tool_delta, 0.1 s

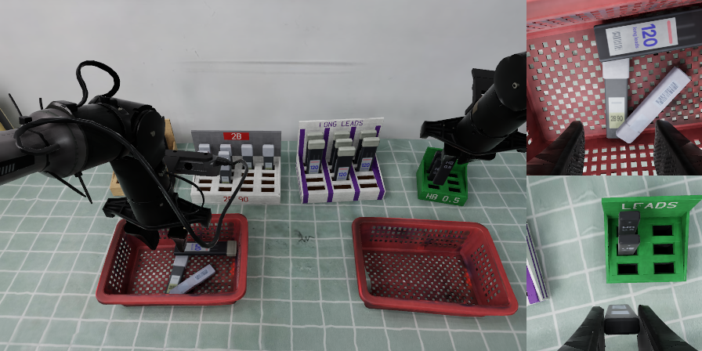R 307 406 424, 8 91 40, 97 2 -23, 17. L -151 455 294, -2 100 -1, 99 1 -13, 36. Camera 553, -1 73 68, 100 2 0

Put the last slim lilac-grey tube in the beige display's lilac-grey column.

R499510519497504499483 L501498505499500499501
